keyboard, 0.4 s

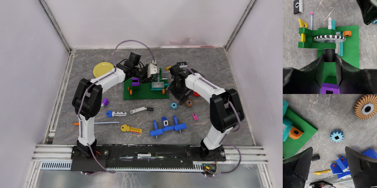R 161 892 457, 5 98 18, 68 10 -73, 78. L 34 849 568, 81 57 15, 3 22 -98, 24. Camera 962, -3 88 48, 100 3 0

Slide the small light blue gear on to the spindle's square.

R> f6 s8 q1 l3 x2 L> x10
